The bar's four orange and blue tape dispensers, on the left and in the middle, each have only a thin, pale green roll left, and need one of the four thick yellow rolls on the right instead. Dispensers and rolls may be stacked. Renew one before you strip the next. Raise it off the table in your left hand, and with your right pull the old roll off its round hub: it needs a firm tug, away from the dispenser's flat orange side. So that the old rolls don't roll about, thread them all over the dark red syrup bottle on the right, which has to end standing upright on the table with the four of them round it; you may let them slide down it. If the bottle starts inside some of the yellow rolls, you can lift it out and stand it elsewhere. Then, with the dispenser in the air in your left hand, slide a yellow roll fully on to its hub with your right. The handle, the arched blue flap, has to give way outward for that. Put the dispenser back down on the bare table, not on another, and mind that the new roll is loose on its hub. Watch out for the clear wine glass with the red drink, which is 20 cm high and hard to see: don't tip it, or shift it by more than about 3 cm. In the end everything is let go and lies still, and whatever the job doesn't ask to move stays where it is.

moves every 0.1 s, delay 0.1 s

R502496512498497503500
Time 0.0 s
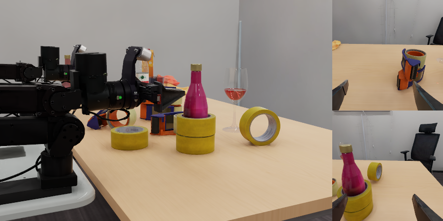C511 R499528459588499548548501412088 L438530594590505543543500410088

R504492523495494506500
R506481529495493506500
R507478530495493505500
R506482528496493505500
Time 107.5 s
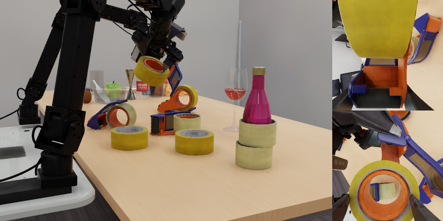C511 R485516542486567573576555465082 L499523561545551427458585533060

R509482491502499497506
R510482486506496492500 L497501504498497503490
R507488485510493488500 L495501509497494507490
R504493487512491486500 L492502515495490512490
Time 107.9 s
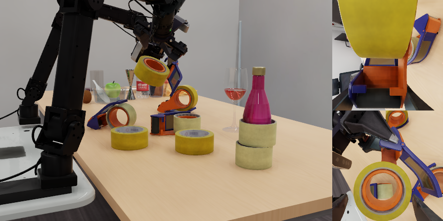C511 R488511538489564576580551469087 L498524562546551427456584531060

R504492489513491485500 L489502517494487515490
R505490489513491484500 L488505519494486517490
R505490489513491484500 L488507520494486518490
R505491489513490484500 L488511521495486519490
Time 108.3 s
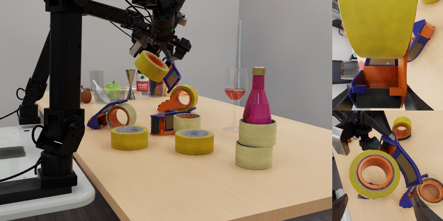C511 R490509533492553584591539484087 L495524568547553429438577516060

R505492489513490484500 L488512520495486519490
R504491489513491484500 L487514520495486519490
R504491489513491484500 L487517520495486519490
R504491488513490484500 L487521520495486519490
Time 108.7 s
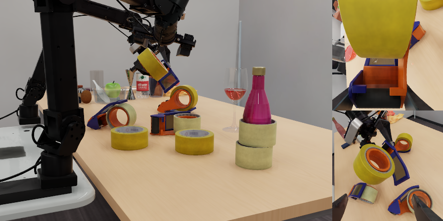C511 R492507528492541591597522499087 L491527575547557433422562498060

R504491488513490484500 L487523520494486519490
R504492488513491484500 L487526520494486519490
R503491488513491483500 L487527520494486519490
R503491487513491483500 L487529520495487519490
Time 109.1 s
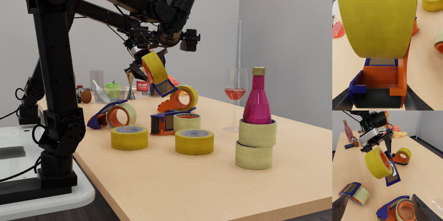C511 R494504523489528595599502511087 L487534583546562436413543478060

R503491487513491484500 L487531520494487519490
R503492487513490484500 L486534520494487519490
R503492487513490484500 L486536519494487519490
R503493487512491485500 L487537517495488518490
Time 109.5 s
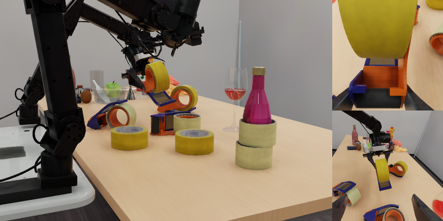C511 R496501517483514597596480520087 L483544590543566438411521459060

R503495488511492486500 L488537516496489516490
R502497492508494490500 L490529512497492512490
R502498493507495492500 L493526507499496508490
R502499494506496493500 L496523502500499504490
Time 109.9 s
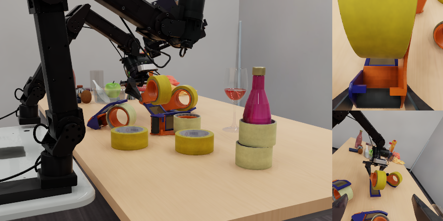C511 R497499513476504597589462524087 L479555596540569440415503447060

R503500494504497494500 L496523500
R503500495503497496500 L496520501
R502501496503497497500 L497516501
R502502497502498498500 L497514501
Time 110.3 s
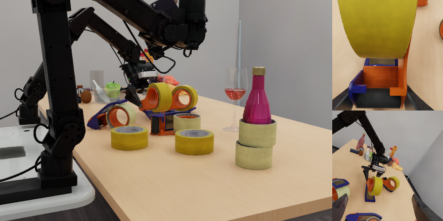C511 R497498511472500596584453525087 L479561596540569439416501446060

R502502499 L496511501
R502503500 L496510500
R503503500 L496511500
R503503500 L496513500
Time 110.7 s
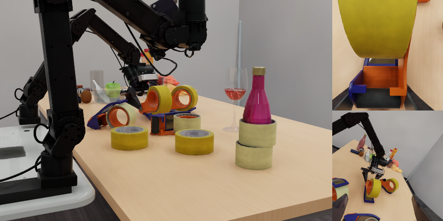C511 R497497511470499595583450526087 L479564596540569440416502446060

R502503500 L496514500
R502502500 L496510500
L496507500
L496505500
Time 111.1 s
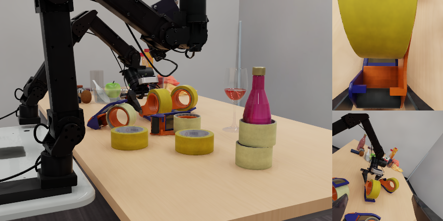C511 R497498511470500595583451526087 L479566596540569440416501446060

L496505500
L495505500
L495505500
L496504500
L498503500
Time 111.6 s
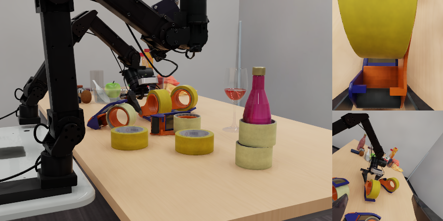C511 R497498511470500595584451526087 L479567596539570440416501446060

L498502499
hold
hold
hold
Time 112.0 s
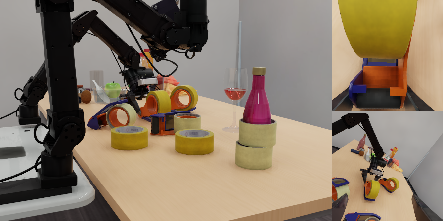C511 R497498511470500595584452526087 L478568596539570440416501446060

hold
L500500500500500501527
L500500500500500501527
L500500500500500500522
L499503501502500501505
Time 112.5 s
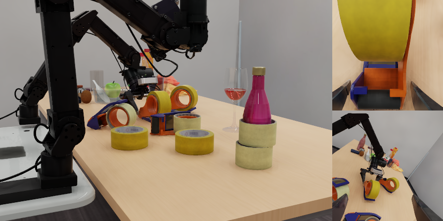C511 R497498511470500595584452526087 L478567596539569439416500446083

L499503502
L499502502
L499502502
L497493506
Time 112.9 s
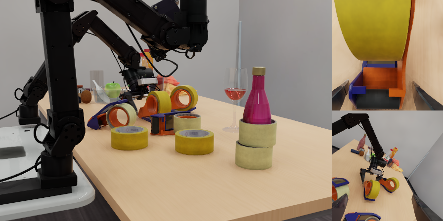C511 R497498511470500595584452526087 L478567596538570439415500447085

L494483510
L488471514500499500500
L483464515500498500500
L477469500500495501500
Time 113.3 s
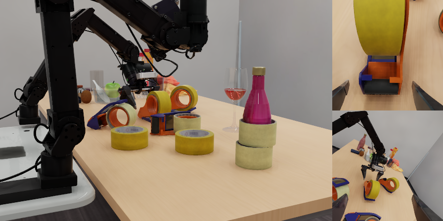C511 R497498511470500595584452526087 L476560600539570441416501446085

L474477485501492502500
L476483479501490503500
L478487480501488503500
L477490479501487502500
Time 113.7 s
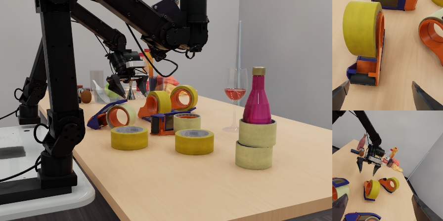C511 R497498511470500595584452526087 L466551594543572445422500438085

L477491480501488502500
L477493479501487502500
L476496478501487503500
L476498479501487503500
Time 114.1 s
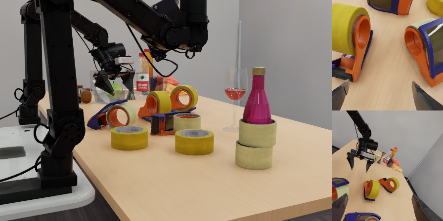C511 R497498511470500595584452526087 L456547585549574453432499427085

L477501480502487502500
L476505479502486502500
L477506479501486502500
L477508480501486503500
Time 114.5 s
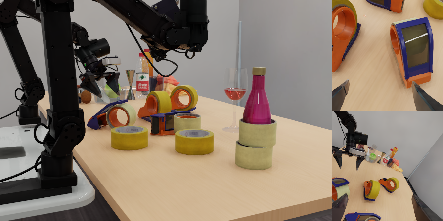C511 R497498511470500595584452526087 L445548575553576463444499417085

L478510481501486503500
L479511483501487502500
L488507491500490501500
L491506494500492501500
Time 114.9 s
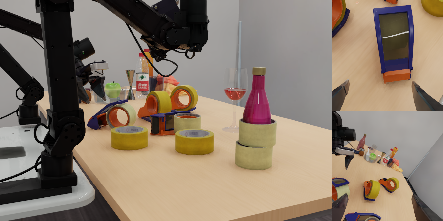C511 R497498511470500595584452526087 L436551566556578472456500410085

L491507493501493501500
L491507492501493501500
L492506495501493502500
L494505497500494502500
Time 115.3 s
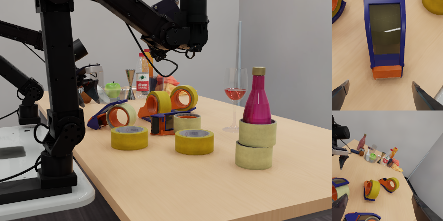C511 R497498511470500595584452526087 L432553563557578476462500408085

L495505498500495501500
L496504498500496501500
L496504498501496501500
L496504498501496501500
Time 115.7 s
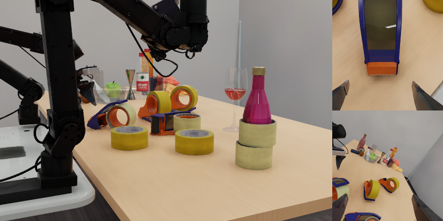C511 R497498511470500595584452526087 L430555561558579479466500406085

L497504499501496501500
L499502501501497500500
L500501502
L501500502
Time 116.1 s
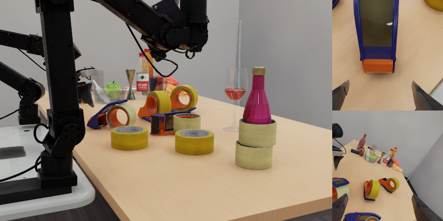C511 R497498511470500595584452526087 L428555560558579480468500405085

L502501502
L502501502
L502500502
L502499502
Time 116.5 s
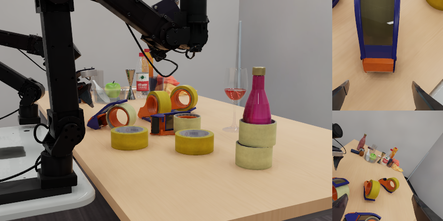C511 R497498511470500595584452526087 L428556560557580481469500405085

L502499501
hold
hold
hold
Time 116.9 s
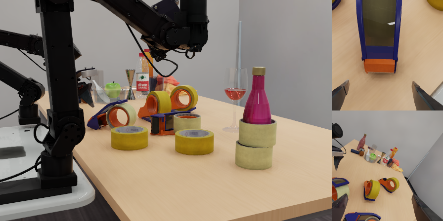C511 R497498511470500595584452526087 L428556560558580482469501405085

hold
L504507500499501500500
L509514500498502499500
L512518497498503498500
L513515496499503498500
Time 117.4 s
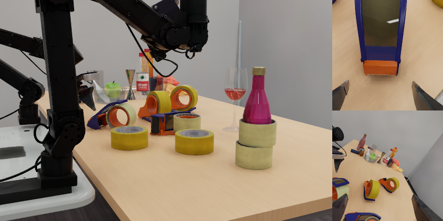C511 R497498511470500595584452526087 L430560560557580480469499405085

L512511496500502498500
L509507497
L507506498
L506506498
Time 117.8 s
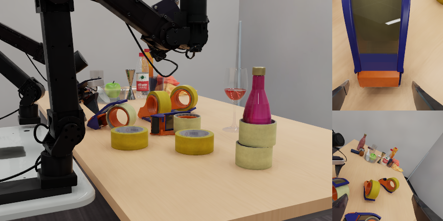C511 R497498511470500595584452526087 L434564559558579479466499406085

L505506498
L505506498
L505506499
L505506499
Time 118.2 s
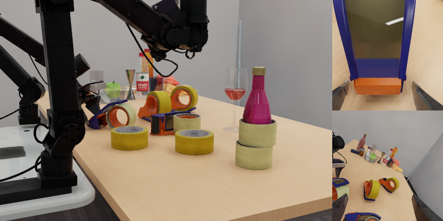C511 R497498511470500595584452526087 L436567558557579479467499406085

L504504499
L503502499
hold
hold
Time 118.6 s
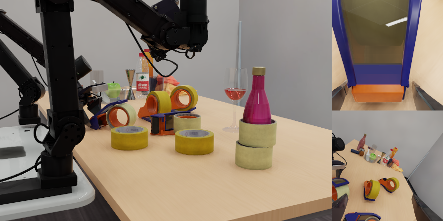C511 R497498511470500595584452526087 L437568558558579479467499406085

hold
hold
L499501500499501500460
L499500500499501500460
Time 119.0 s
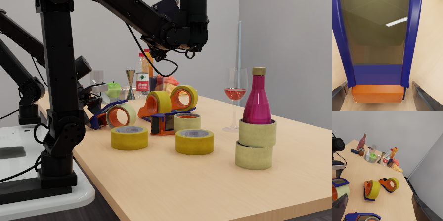C511 R497498511470500595584452526087 L437568558558579479467499406079

L500500499500501500460
L500500499500501500460
L500500500500500500460
L500500500500500500460
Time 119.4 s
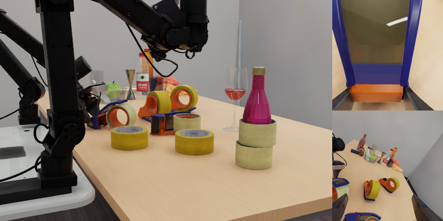C511 R497498511470500595584452526087 L437568558558579479467499406060

L500489499
L500479499
L505467498497501500490
L509462497494501501490
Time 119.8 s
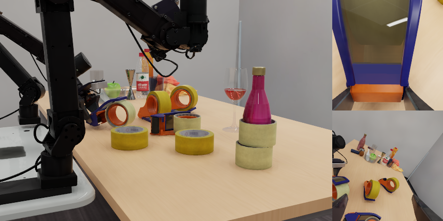C511 R497498511470500595584452526087 L437564558557580478466498406060

L509464495493502501490
L512467491489503503490
L515467489486503505490
L516469489486503503490
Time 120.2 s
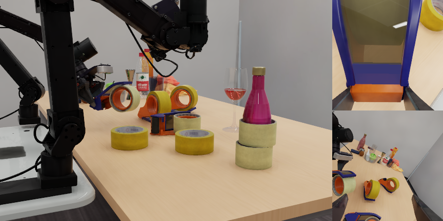C511 R497498511470500595584452526087 L441551556553579469465487407060

L516469488485503503490
L517467488484503505490
L516469489485503504490
L515468488485503504490
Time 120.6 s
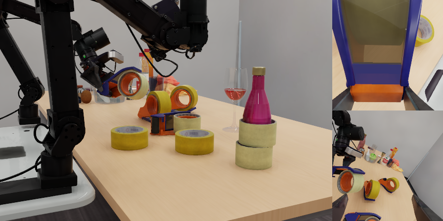C511 R497498511470500595584452526087 L448540553547576455464470412060

L515467487483503505490
L514468488484503504490
L514468487484503504490
L515465487483504505490
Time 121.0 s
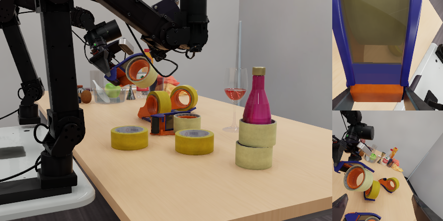C511 R497498511470500595584452526087 L454530550541570441464453419060

L514467488484504504490
L513466487484503504490
L514464486483503505490
L513466487483503504490
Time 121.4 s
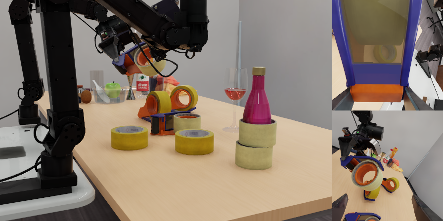C511 R497498511470500595584452526087 L461519547535561429466438430060

R497500508 L511468488483504504490
R496500514 L510469488485504504490
R496500516 L509470489486503503490
R498500513 L507474490488502503490
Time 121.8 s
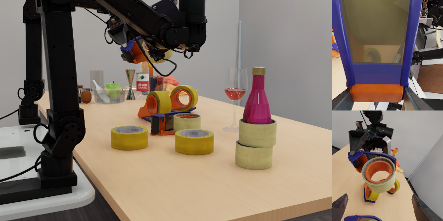C511 R496498514470500595584452526087 L467509544530551419468426441060

R499500508 L503481492490502502490
R499500509 L499488494493502501490
R498500510 L497491496495501500490
R498500510 L498491496496501499490
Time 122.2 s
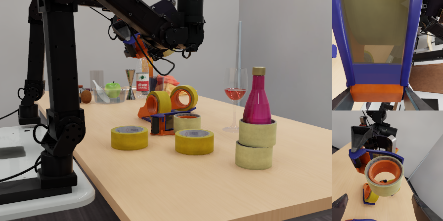C511 R495498517470500595584452526087 L469506543527547416470421446060

R498499509 L498491496496501498490
R499499509 L498491497496501498490
R498500509 L499493498497501498490
R499500508 L499495498
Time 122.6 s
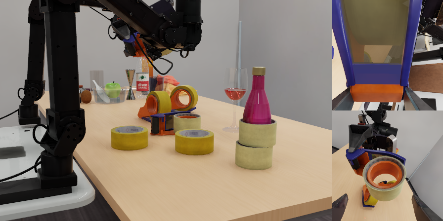C511 R494498521470500595584452526087 L469504542527544415469420449060

R499500506 L499497499
R500500503 L500498500
hold
hold
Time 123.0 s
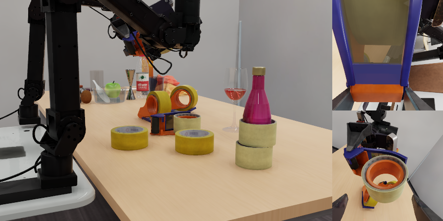C511 R494498522470500595584452526087 L469504542527543414469420450060

hold
hold
hold
hold
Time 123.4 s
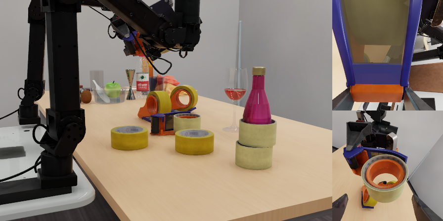C511 R494498523470500596584452526087 L469503542527543414468420450060

R499500508
R499499515501501499500
R497499521
R497498522
R498498515
